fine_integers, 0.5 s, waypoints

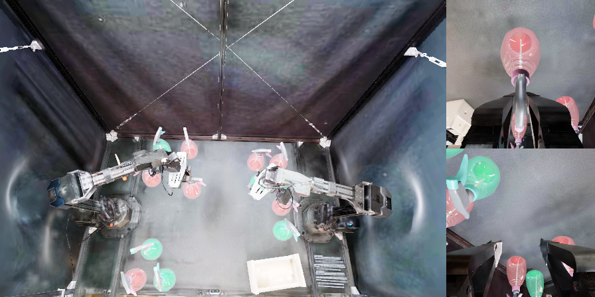R 97 -142 258, 19 26 -95, -80 60 1, 42. L 123 122 211, -6 -35 -93, 99 -12 -2, 10. Camera -229 8 1245, 44 -2 -90, 2 -100 3
9719,-14193,25805,-12675,25471,2188,4193,12305,12155,21095,21552,19208,-4166,973

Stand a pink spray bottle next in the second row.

3516,-1384,28018,-13901,24203,2726,4248,5794,4762,23116,24733,14912,-5009,0
